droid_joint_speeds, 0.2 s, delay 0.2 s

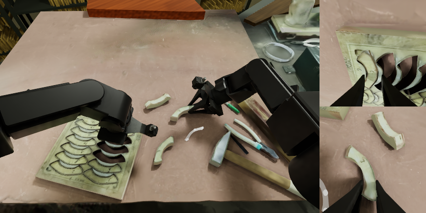R joints -82 15 85 -20 -34 81 -6, 608 -118 20, 2 71 -71, 100 -2 1, 20. L joints 98 -20 -114 76 73 -42 -69, 513 116 35, 18 18 -97, -97 19 -14, 27. Camera 275 -7 500, 58 -1 -81, -1 -100 0

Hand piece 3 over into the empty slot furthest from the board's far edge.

[-0.01, -0.03, -0.01, 0.05, 0.03, 0.03, 0.00, 1.00, 0.00, 0.00, 0.00, 0.00, 0.00, 0.00, 0.00, 0.72]
